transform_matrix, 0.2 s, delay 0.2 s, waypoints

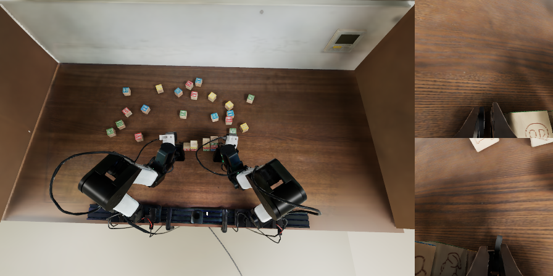R 307 -84 23, 74 31 -59, 9 -92 -37, 8. L 304 96 18, 75 -27 -61, -4 -93 36, 9. Camera -9 -43 933, 36 2 -93, 4 -100 0
right matrix: 0.666 0.095 0.740 0.307 -0.218 -0.924 0.315 -0.084 0.713 -0.371 -0.595 0.023; gripper: 0.008
left matrix: 0.664 -0.038 0.746 0.304 0.247 -0.931 -0.267 0.096 0.705 0.362 -0.609 0.018; gripper: 0.009

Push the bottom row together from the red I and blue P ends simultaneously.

right matrix: 0.674 0.082 0.734 0.305 -0.224 -0.924 0.309 -0.072 0.704 -0.373 -0.605 0.022
left matrix: 0.656 -0.035 0.754 0.304 0.251 -0.932 -0.262 0.083 0.712 0.361 -0.603 0.018; gripper: 0.008
